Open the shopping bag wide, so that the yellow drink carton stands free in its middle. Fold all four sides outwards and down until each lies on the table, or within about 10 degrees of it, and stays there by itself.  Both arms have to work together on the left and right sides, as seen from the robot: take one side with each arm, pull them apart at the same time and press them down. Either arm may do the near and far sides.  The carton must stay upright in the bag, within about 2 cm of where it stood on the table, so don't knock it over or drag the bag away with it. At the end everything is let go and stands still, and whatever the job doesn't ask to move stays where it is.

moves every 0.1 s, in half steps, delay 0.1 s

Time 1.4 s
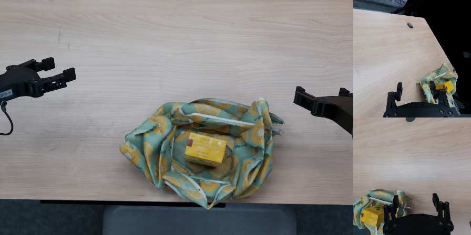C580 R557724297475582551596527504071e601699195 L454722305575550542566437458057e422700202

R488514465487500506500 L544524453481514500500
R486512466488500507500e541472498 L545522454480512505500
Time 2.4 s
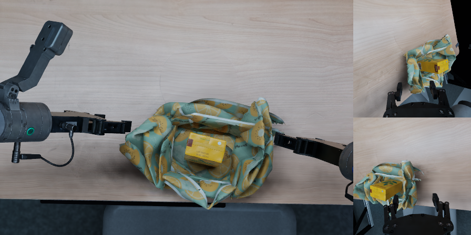C580 R549732278463589528591540493071e617688194 L474733285564576511575440474057e398678208

R486520476488502507500e532470514 L517516485489498521500
R489522474489500505500 L524514486490500518500e490482546
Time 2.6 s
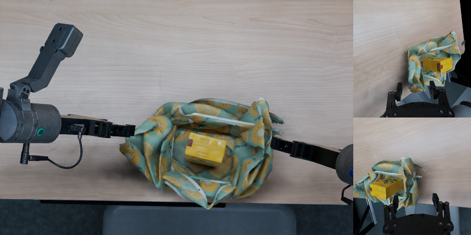C580 R548734276462589526590542491071e619686194 L475735283558581508580444477057e397676211

R492514486492500502500 L515506493495500510500e485472537
R490512492493500504500e515486514 L505508497496500509500
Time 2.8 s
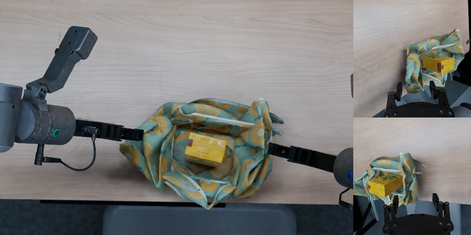C580 R547736274461589523590542489071e621684195 L478736282554584505583448480057e397675215

R491512496495500503500e519484519 L506510499496498509500
R494514494494500501500 L511508498496498509500
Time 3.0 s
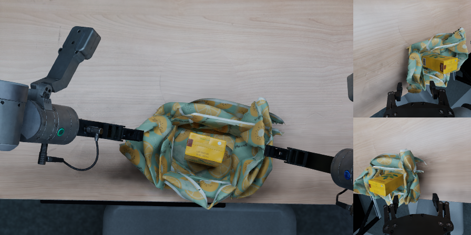C580 R546737273459589521589544488071e622684196 L478737282551586504585451481057e396674217

R492512495495500503500 L510506497498498508500e497488525
R493510497497500502500 L510506497497498507500e497486525
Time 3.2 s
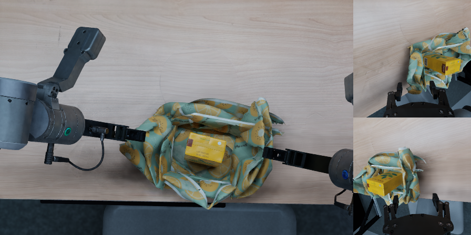C580 R545738273459589519589544487071e622683198 L478738281548588504587453482057e397674219

R492510498495500503500e511490514 L505506497495500508500
R492510498e513488518 L506506499497500507500
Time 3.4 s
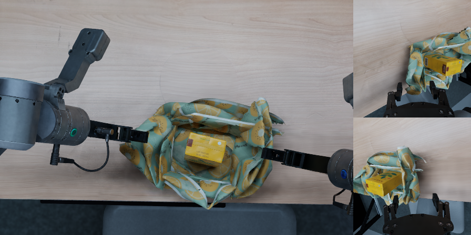C580 R544739272458589517588545487071e623683198 L479739281546589503588455483057e396673221

R499508498498500501500 L507506500499498505500
R499504498 L504502500
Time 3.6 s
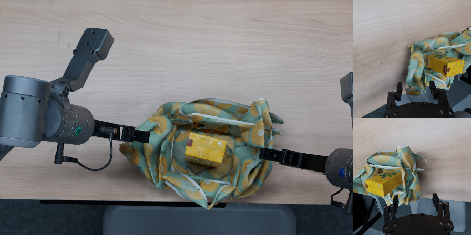C580 R544740272457589516588545486071e624682200 L479739281544590502589457484057e397674223

L504498500e498492508
Le497490507
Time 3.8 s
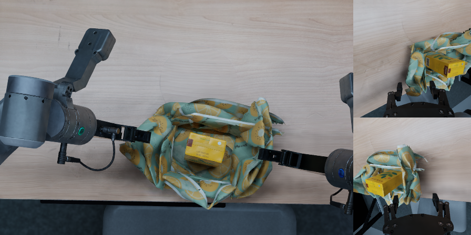C580 R544740272457589516588546486071e624682200 L480739281543590502589458485057e397674223

hold
hold
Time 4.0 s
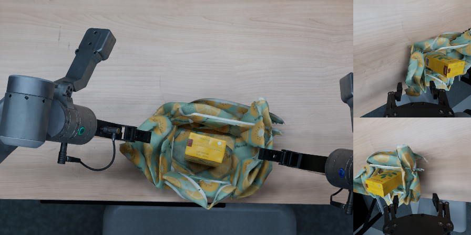C580 R544740272457589516588546486071e624682200 L480739281543590502589458485057e397673224

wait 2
R479512489 L492512486
R460524480 L482522474
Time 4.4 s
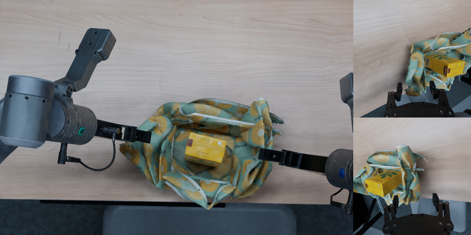C580 R544741272457589517588545486071e623682199 L480740281543590502589458484057e397673223

R449540482 L492540475
R455552492 L508552486
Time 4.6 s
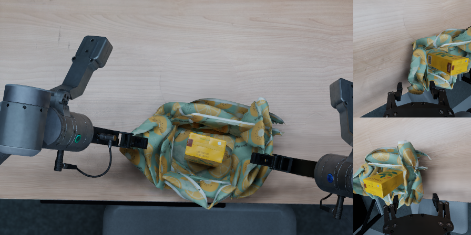C580 R540744270457589517588545486071e621685199 L478742278543590503589458484057e396672221

R468544501e479524515 L518544491496498498500
R476530503497500502500e487514517 L514532496
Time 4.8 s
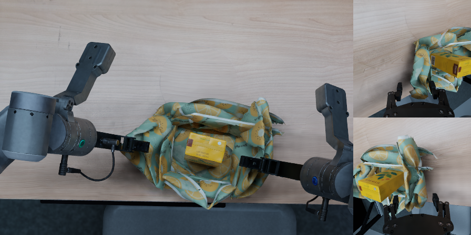C580 R536749270457589516588545486071e618688199 L479747277543590502589458484057e397674221

R489514505499498498461 L507516500500498500460e502502508
R494504501500498500461 L503506498500500500460e497494507
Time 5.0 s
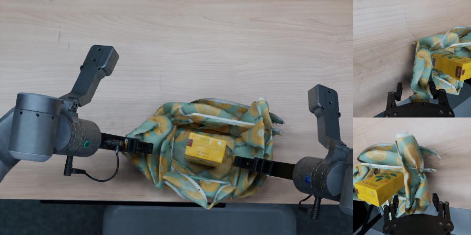C580 R534752270457589515588545486065e617689200 L481750277544590502589457486052e398676221

R498500501500500500472 L497500499500500500464
R498500501500500500489 L497500502500500500483
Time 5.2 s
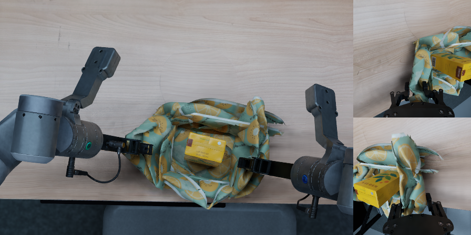C580 R534752270457589515588545486043e617690201 L481750277544590502589457486024e398675221

R498500501500500500489 L497502502501500502489
R500500500500500500490 L497502502501500502490
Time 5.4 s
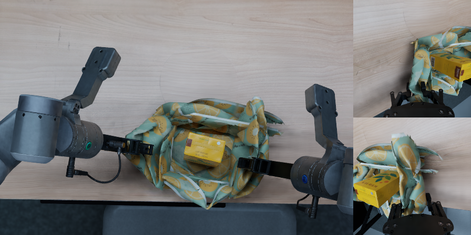C580 R534752270457589515588545486043e617690201 L481750277544590502589457485021e398675221

L497502502501500502490
R504502500502500511490 L490506503498500492490
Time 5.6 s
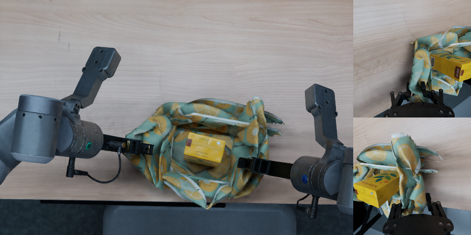C580 R534752270457589515588545486043e617689201 L481750277544590502589457485021e398675221

R509504499504500519490 L486512504497500483490
R517508494504500526490 L481520500493498474490
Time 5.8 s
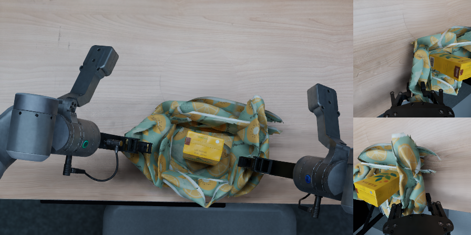C580 R534752271453587516586550487042e618688199 L481750278548588502587453485020e397675221

R519512493503500531490 L480524498493498469490
R518514491503502531520 L479526496491498470531
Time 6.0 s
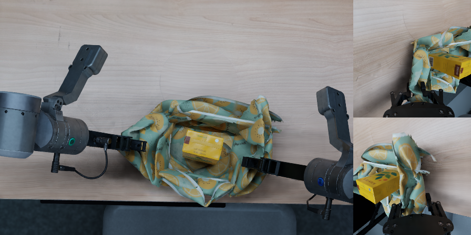C580 R536753271444581518580558488042e621684196 L479751278557582501581444486020e396674219

R518514491501502529520 L482528497492498472531e497494502
R526516489500500507516 L482526497496500493524e496490509
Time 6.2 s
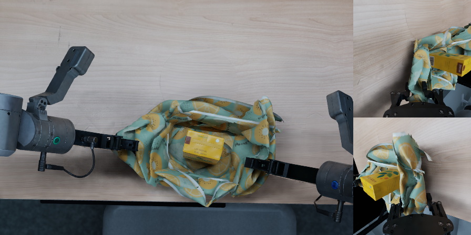C580 R536754270435573519573568489052e623681194 L477754278566575499575435487035e396673218

R534518486496500486500 L474524504502500515507
R526508489497500476500 L484510505504500526500
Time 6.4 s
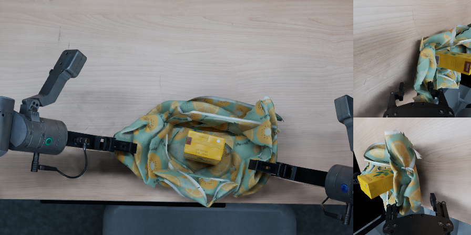C580 R540756269435574519573567488061e624680193 L474757278564576498576436488049e396673219

R524504490496500470500 L489508502505500532500
R522504489496500470500 L494506501506502534500
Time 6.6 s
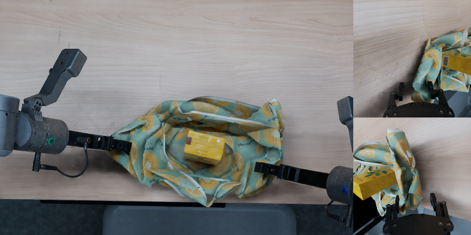C580 R543757268443580518580559487061e625679193 L471759279555584500583445487050e396672219

R519502493496498470500 L497508502506502534500
R516504495494498471500 L498510501505502532500
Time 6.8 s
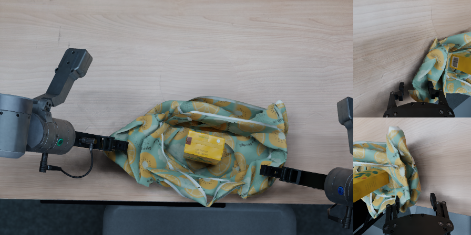C580 R546758267454587516586549486061e624680194 L469761279543590502590458486050e396673220

R512502500496500470500 L502512499505502532500
R507506500497500476500e476532514 L506514499504502526500
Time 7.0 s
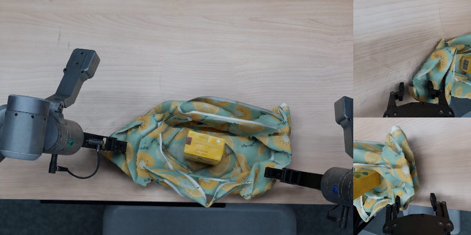C580 R549759266464592514591538485061e623682196 L468762280530595504594470485050e398675221

R502506499497498483500 L511512498504502519500e517518520
R502508499499500491500 L509510499503500510500e508508514
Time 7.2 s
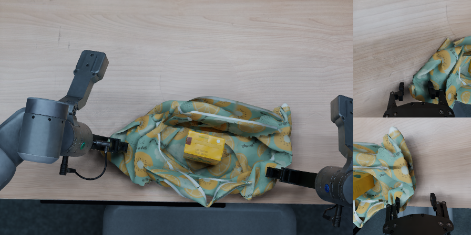C580 R550760266472595513594529485061e621685197 L467764280521598505597480484050e400678223

R498508501 L510508497
R502488496498500504500 L501480497498500497500
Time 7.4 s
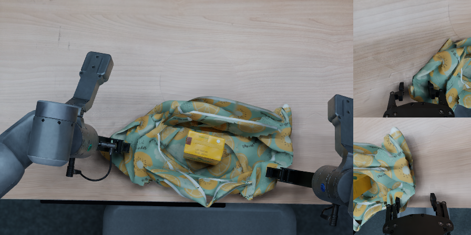C580 R550761266475596513595527485061e620686198 L468765280518598507597483484050e400678224

R508466493497498507500 L495452499499500494500
R510444505497494518500e543452514 L494426501502500487500
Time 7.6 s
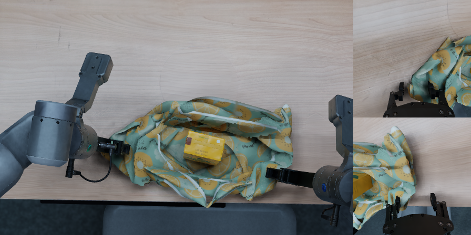C580 R550759266473596512595529485061e621685198 L468762279519598506597482485050e399677224

R505434516492494529500e545448520 L501414495501500478500
R498432555491494531466 L518410480502500476478
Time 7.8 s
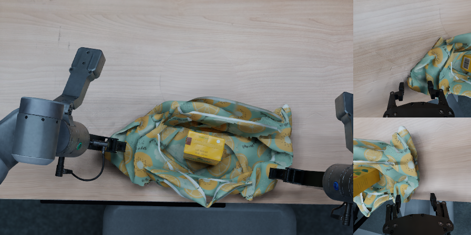C580 R550753265464593508592537486061e625681199 L467755279525597506596476485050e396672222

R482434586493494535466 L531414467502498476478
R489458567498496520476 L526450473501500483485
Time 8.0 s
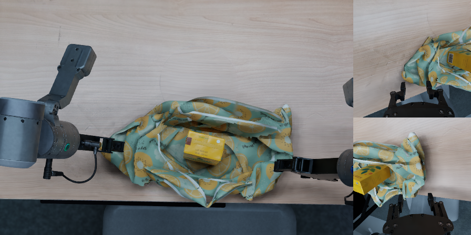C580 R549746270453588503587547486043e627679204 L469746277533594507594468485037e392665220

R497484530503500505494 L507486489
L504500495
